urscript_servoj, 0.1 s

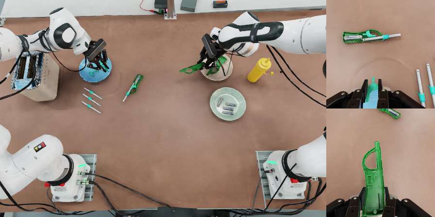R joints 0 34 28 -111 27 144 -105, 537 -156 96, -14 52 -85, 96 27 1, 38. L joints 42 40 -51 -113 10 124 108, 530 376 100, -29 -36 -89, -83 55 5, 22. Camera -40 44 1050, 33 1 -95, -2 -100 -2
servoj([0.0078, 0.5986, 0.4882, -1.9298, 0.4783, 2.5080, -1.8348]) # right
rq_move(147) # right
servoj([0.7260, 0.6983, -0.8973, -1.9732, 0.1704, 2.1713, 1.8925]) # left
rq_move(190) # left

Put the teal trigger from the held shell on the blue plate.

servoj([-0.0412, 0.6277, 0.4555, -1.8203, 0.3778, 2.3140, -1.9503]) # right
rq_move(254) # right
servoj([0.7340, 0.8128, -0.8619, -1.8601, 0.2095, 2.1018, 2.0558]) # left
rq_move(255) # left
